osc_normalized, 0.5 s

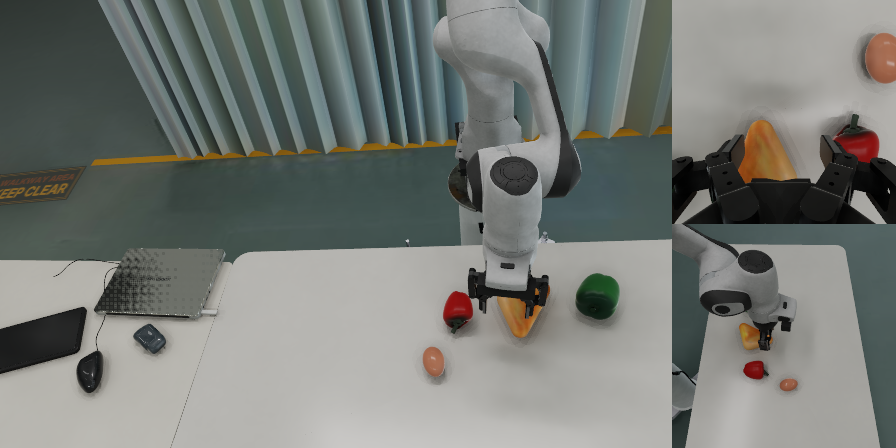R 572 -34 102, 3 -4 -100, -20 -98 3, 68. Camera 1228 -120 1028, -69 -20 -70, -7 98 -20

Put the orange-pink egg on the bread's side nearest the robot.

[0.150, -0.434, 0.000, 0.002, 0.006, 0.218, -0.60]
